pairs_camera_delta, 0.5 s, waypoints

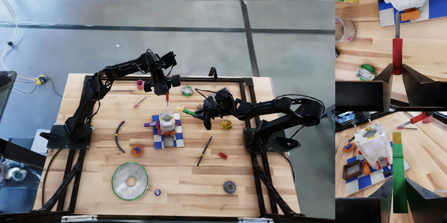R 143 17 1024, -85 14 51, 24 -76 60, 16. L -5 -102 1059, 31 55 78, -95 15 27, 12. Camera 1024, 1 -42 -91

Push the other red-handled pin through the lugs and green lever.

R: position x=+10 y=+5 z=+6 rotation rx=+3.4 ry=+0.7 rz=-7.3 grip=-16 | L: position x=+20 y=+18 z=+14 rotation rx=-2.1 ry=+0.7 rz=-2.8 grip=-12
